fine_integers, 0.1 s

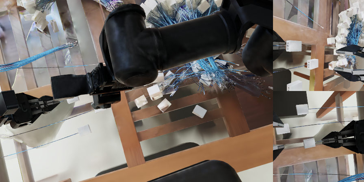R 349 74 95, 6 33 -94, 99 -15 1, 33. L 381 200 25, 2 -83 -55, -100 -3 0, 2. Camera 191 16 909, 16 -6 -98, -32 -95 0
34892,7420,9516,-21937,-18987,-3958,3287,38084,20014,2543,16537,-16098,8875,244

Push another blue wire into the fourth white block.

31808,1354,9284,-23409,-17219,-4095,3306,37969,20011,2843,16523,-16063,8881,1197
